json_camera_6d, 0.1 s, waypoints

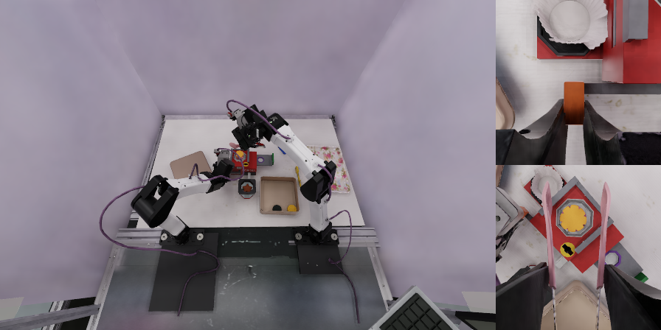R -9 -100 869, -43 2 90, 71 -61 35, 48. L -125 46 1010, 0 -30 95, 100 2 1, 16. Camera 945, 1 -51 -86
{"right": {"position": [-0.009, -0.100, 0.869], "rotation": [-0.557, -0.792, -0.251, 0.708, -0.611, 0.354], "gripper": 0.048}, "left": {"position": [-0.125, 0.046, 1.010], "rotation": [0.025, -0.952, -0.304, 1.000, 0.024, 0.006], "gripper": 0.016}}

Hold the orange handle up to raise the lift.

{"right": {"position": [-0.008, -0.100, 0.869], "rotation": [-0.549, -0.798, -0.248, 0.717, -0.603, 0.350], "gripper": 0.047}, "left": {"position": [-0.123, 0.034, 0.993], "rotation": [0.023, -0.947, -0.321, 1.000, 0.025, -0.005], "gripper": 0.000}}
